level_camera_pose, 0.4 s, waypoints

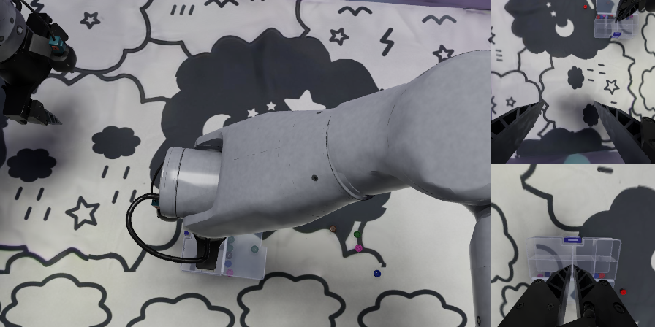R -33 840 151, 0 100 0, 11 0 99, 2. L -250 727 320, 19 98 -2, -12 1 -99, 78. Camera 865, 1 96 29, 100 -1 0
R492710288500600500511500599002 L437682330519598498488501401078

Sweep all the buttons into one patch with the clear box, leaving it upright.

R492708287500600500510500599000
